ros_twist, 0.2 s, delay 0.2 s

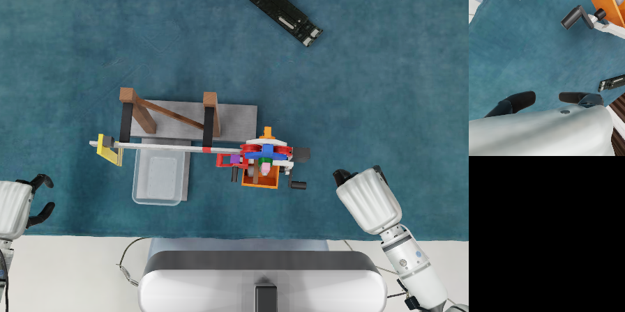R 339 -224 226, 40 -3 -91, 70 66 29, 29, tips 2 102 111, -9 126 137, -14 82 80, -29 82 69, -48 84 66. L 317 389 188, 28 -53 -80, 94 -2 34, 30, tips -4 96 113, 14 120 137, 14 82 75, 29 81 63, 47 85 58. Camera 218 13 1135, 19 0 -98, 0 -100 0

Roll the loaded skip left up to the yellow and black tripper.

right_twist: {linear: {x: -0.005, y: 0.188, z: 0.049}, angular: {x: -0.74, y: -0.89, z: 0.68}}
right_gripper: {position: 0.036}
right_thumb: {thumb_x: 0.000, thumb_y: 0.000, thumb_z: 0.000}
right_index: {index_x: 0.000, index_y: 0.000, index_z: 0.000}
right_middle: {middle_x: 0.000, middle_y: 0.000, middle_z: 0.000}
right_ring: {ring_x: 0.000, ring_y: 0.000, ring_z: 0.000}
right_little: {little_x: 0.000, little_y: 0.000, little_z: 0.000}
left_twist: {linear: {x: 0.000, y: 0.000, z: 0.000}, angular: {x: 0.00, y: 0.00, z: 0.00}}
left_gripper: {position: 0.036}
left_thumb: {thumb_x: 0.000, thumb_y: 0.000, thumb_z: 0.000}
left_index: {index_x: 0.000, index_y: 0.000, index_z: 0.000}
left_middle: {middle_x: 0.000, middle_y: 0.000, middle_z: 0.000}
left_ring: {ring_x: 0.000, ring_y: 0.000, ring_z: 0.000}
left_little: {little_x: 0.000, little_y: 0.000, little_z: 0.000}
